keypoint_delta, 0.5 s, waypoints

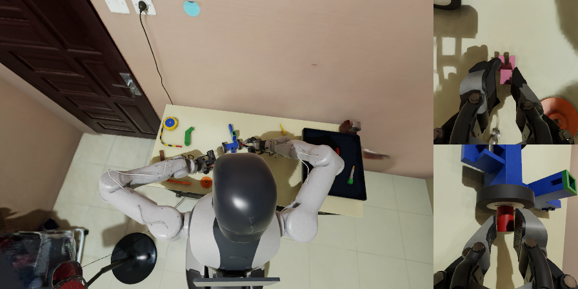R 162 1184 434, -86 47 22, -16 -65 75, 20. L -36 1179 290, 67 72 20, 32 -3 -95, 12. Camera 1227, -1 94 34, 100 1 0

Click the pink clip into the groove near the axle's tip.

R500500500497487515503513485 L503454510509486521508495493
